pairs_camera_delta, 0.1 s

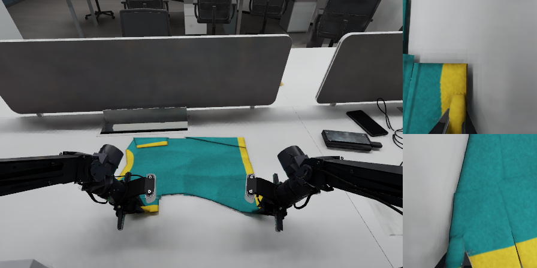R 173 223 624, -44 60 67, 21 -65 73, 12. L -178 222 630, 45 62 64, 11 67 -73, 12. Camera 621, 0 -72 -69

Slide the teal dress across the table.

R: position x=+7 y=+15 z=-21 rotation rx=+0.5 ry=-0.7 rz=-0.5 grip=-12 | L: position x=+10 y=+15 z=-26 rotation rx=+0.1 ry=+0.1 rz=-1.4 grip=-12
